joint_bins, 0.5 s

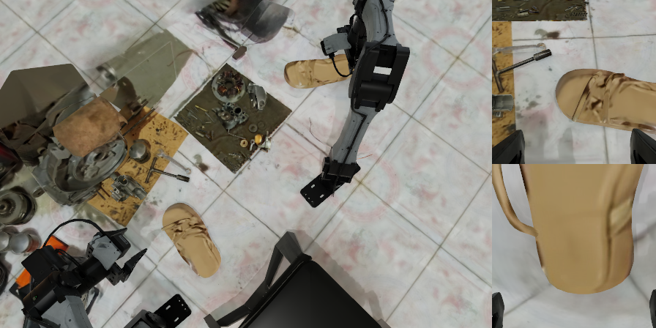R joints -48 116 98 -73 1 -111, 254 -618 83, -2 0 -100, 88 -47 -2, 98. L joints 5 66 53 -73 53 86, 190 213 181, 12 -79 -60, -99 -14 -1, 70. Camera -15 20 1036, 21 -17 -96, -63 -77 0

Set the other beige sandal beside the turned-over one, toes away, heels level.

126 124 105 152 126 127 255 128 128 128 127 128 130 181
